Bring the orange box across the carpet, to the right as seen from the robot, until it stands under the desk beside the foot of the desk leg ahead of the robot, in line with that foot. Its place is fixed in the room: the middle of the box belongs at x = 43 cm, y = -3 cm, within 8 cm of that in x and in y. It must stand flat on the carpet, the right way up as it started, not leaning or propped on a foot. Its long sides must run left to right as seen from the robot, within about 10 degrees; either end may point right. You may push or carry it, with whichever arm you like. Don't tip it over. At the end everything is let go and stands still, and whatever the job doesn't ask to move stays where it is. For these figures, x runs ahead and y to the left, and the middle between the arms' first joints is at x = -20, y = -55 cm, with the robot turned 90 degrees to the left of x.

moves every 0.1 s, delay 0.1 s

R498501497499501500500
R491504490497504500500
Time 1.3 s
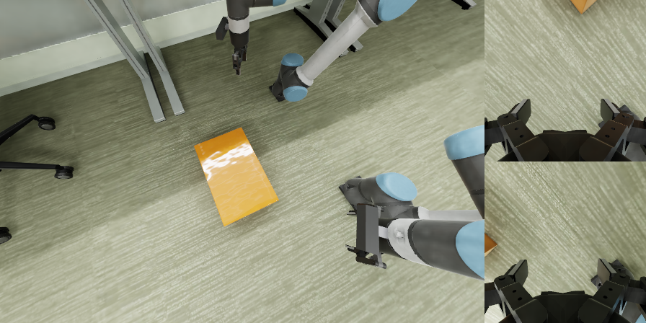C571 R504623409504600502529497596085 L584618233499600499529501596085

R482508479495509499500
R471513464491515498500
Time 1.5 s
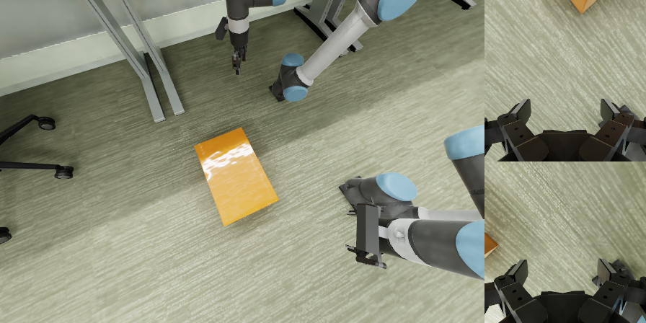C571 R503624408504600501530498595085 L584618233499600499529501596085

R460519449488521496500
R452526434485526494500
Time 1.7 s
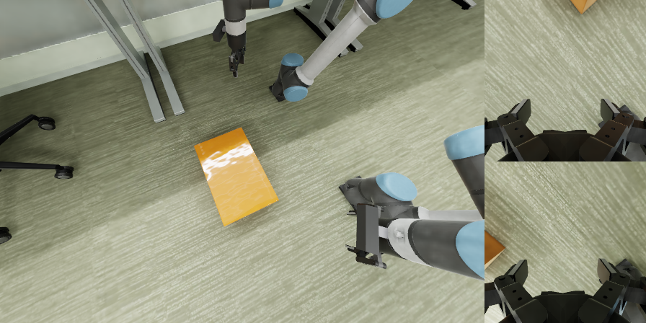C571 R500625405505600497535501594085 L584618233499600499529501596085

R447532422483531492500
R446538411482534489500
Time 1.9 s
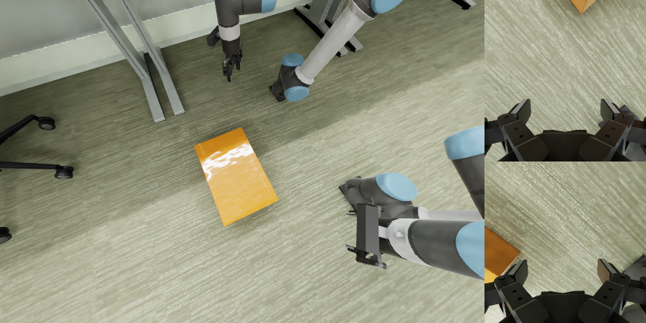C571 R494628398506599491545505589085 L584618233499600499529501596085

R447543404481535486500
R451547399482536483500
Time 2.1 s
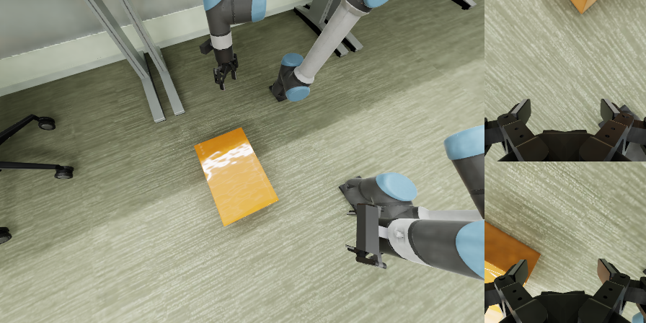C571 R487632388508598482557510582085 L584618233499600499529501596085

R457549398482535480500
R465550401484533479500
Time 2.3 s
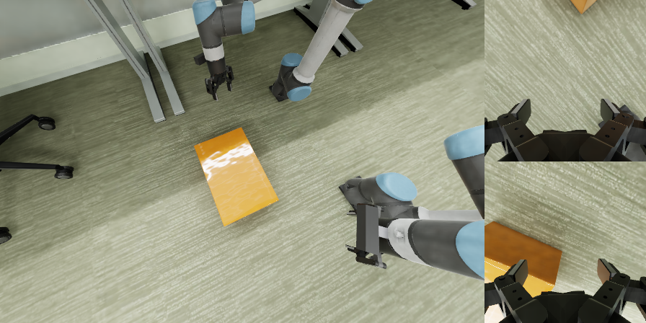C571 R481637376511596473569512571085 L584618233499600499529501596085

R472549408486530478500
R480545419488526479500
